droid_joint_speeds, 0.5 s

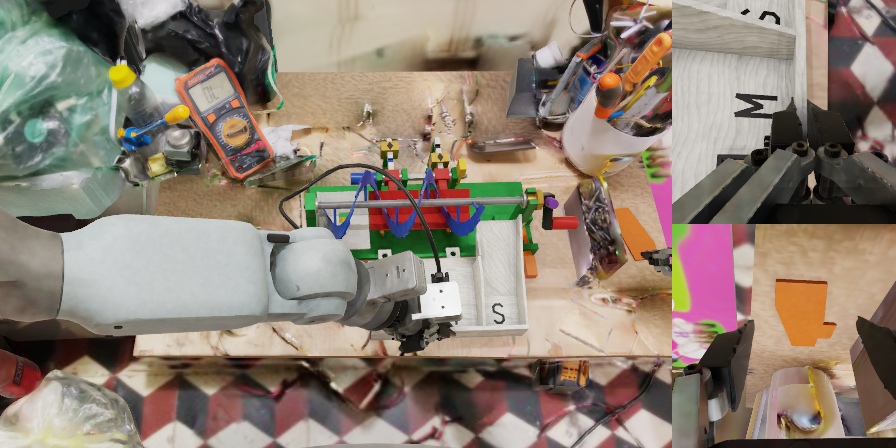R joints -58 80 61 87 138 41 63, 449 -433 52, 49 9 -87, -19 98 0, 62. L joints 3 -62 78 -88 -45 18 10, 330 -111 39, 2 -63 -78, -100 -3 0, 6. Camera 103 46 844, 44 1 -90, 1 -100 -1

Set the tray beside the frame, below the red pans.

[0.00, 0.00, 0.00, 0.00, 0.00, 0.00, 0.00, 0.32, -0.02, -0.02, -0.01, 0.07, -0.01, -0.02, 0.05, 1.00]
